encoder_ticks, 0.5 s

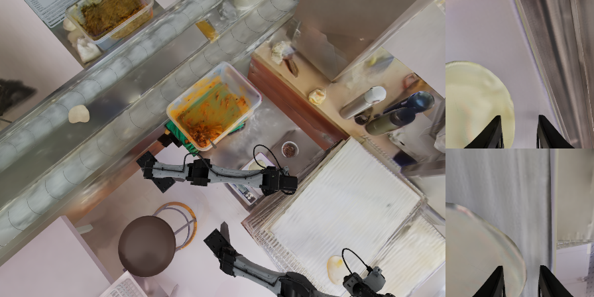R joints -51 139 141 -84 0 -48, 309 -634 119, 8 -10 -99, -6 -99 10, 27. L joints -49 149 146 -80 0 -29, 345 -147 61, 8 -10 -99, -34 -94 7, 28. Camera 183 -34 1027, 13 14 -98, 74 -68 0
1467,3630,3647,1089,2052,1502,27,1493,3746,3714,1143,2052,1714,28

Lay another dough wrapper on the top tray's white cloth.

1476,3557,3636,1081,2052,1516,28,1500,3657,3656,1154,2051,1713,28
